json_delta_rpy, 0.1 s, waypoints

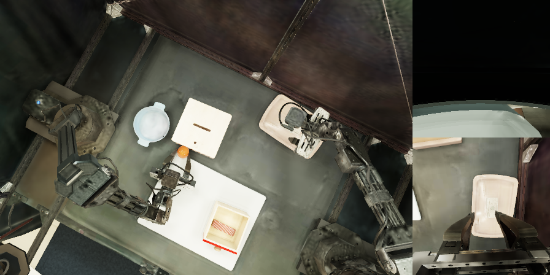R 301 -169 87, 2 34 -94, 100 -2 1, 50. L 71 128 23, 93 14 -35, -15 99 0, 39. Camera 76 38 982, 9 4 -100, 46 -89 0

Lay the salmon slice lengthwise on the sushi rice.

{"right": {"position": {"x": -91.2, "y": 11.8, "z": 22.2}, "rotation": {"roll": 0.3, "pitch": 0.1, "yaw": 0.6}, "grip": 0.85}, "left": {"position": {"x": -7.8, "y": -0.2, "z": 4.3}, "rotation": {"roll": -0.1, "pitch": -0.2, "yaw": 0.2}, "grip": 0.00}}
